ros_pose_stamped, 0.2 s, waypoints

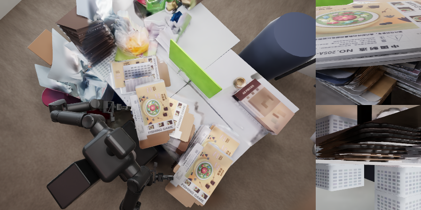R 101 -462 37, 72 -70 0, 0 0 100, 30. L 208 245 120, 67 -54 -50, -39 32 -86, 35. Camera 253 -105 1484, 13 14 -98, 75 -66 0
right_pose: {position: {x: 0.1008, y: -0.4621, z: 0.0367}, orientation: {x: 0.651, y: 0.276, z: 0.277, w: 0.650}}
right_gripper: {position: 0.0304}
left_pose: {position: {x: 0.2079, y: 0.2451, z: 0.1199}, orientation: {x: -0.373, y: 0.783, z: -0.449, w: 0.215}}
left_gripper: {position: 0.0351}

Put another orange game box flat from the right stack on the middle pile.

right_pose: {position: {x: 0.1182, y: -0.4788, z: 0.0380}, orientation: {x: 0.651, y: 0.276, z: 0.277, w: 0.651}}
right_gripper: {position: 0.0089}
left_pose: {position: {x: 0.2077, y: 0.2450, z: 0.1199}, orientation: {x: -0.373, y: 0.783, z: -0.448, w: 0.215}}
left_gripper: {position: 0.0357}
